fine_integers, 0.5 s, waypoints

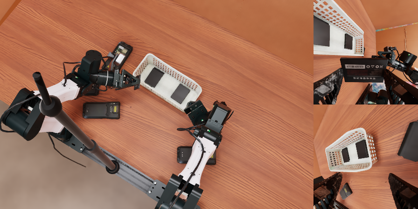R 317 -154 128, 42 48 -77, -25 -75 -61, 78. L 291 99 157, 47 -83 -31, -4 -37 93, 72. Camera -54 -205 1394, 24 15 -96, 52 -85 0
31701,-15367,12842,-24468,5078,-4448,7807,29067,9924,15739,18988,2812,4972,7188

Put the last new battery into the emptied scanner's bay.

33762,-19392,9468,-28028,7739,-2096,7854,32960,13617,16848,19956,7414,4228,6571
